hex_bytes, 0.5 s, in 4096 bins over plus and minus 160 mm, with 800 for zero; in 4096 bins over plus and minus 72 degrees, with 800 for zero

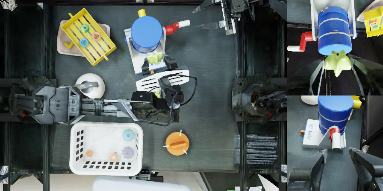R 185 650 262, -86 50 -11, -25 -22 94, 39. L 42 620 124, -17 71 69, -97 0 -24, 41. Camera 870, 1 100 1, 100 -1 0

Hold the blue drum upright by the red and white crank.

7E57E4A268008017FC5AE800800800800800800FFF
